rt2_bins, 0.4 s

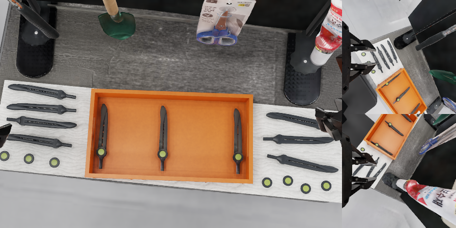R 485 -278 192, 36 19 -91, 52 -86 3, 32. L 414 295 173, 39 -20 -90, -48 -87 -2, 31. Camera 298 -21 950, 21 2 -98, 9 -100 0

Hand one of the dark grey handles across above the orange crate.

0 114 111 114 103 146 177 180 128 136 120 155 147 80 181
